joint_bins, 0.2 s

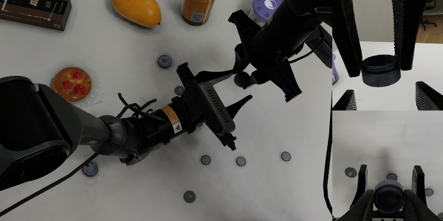R joints 12 99 -66 8 58 69, 312 -207 139, -1 13 -99, -86 -51 -6, 24. L joints -59 143 -73 2 -62 5, 310 -203 96, 51 -86 -7, -86 -51 -7, 50. Camera 3 -6 708, 39 -10 -92, -1 -99 10

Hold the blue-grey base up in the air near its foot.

127 128 131 128 125 127 31 127 128 128 127 127 127 129
